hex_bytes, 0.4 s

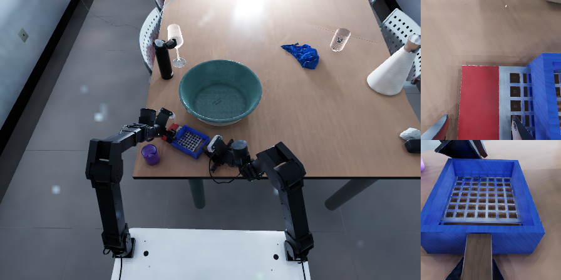R -28 961 526, -78 37 50, 53 -1 85, 20. L -210 957 628, 35 78 51, 84 -2 -54, 55. Camera 980, -2 85 52, 100 2 0

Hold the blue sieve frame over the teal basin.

8018137FC7EF807815FFF7FB75F8234F57D760D621
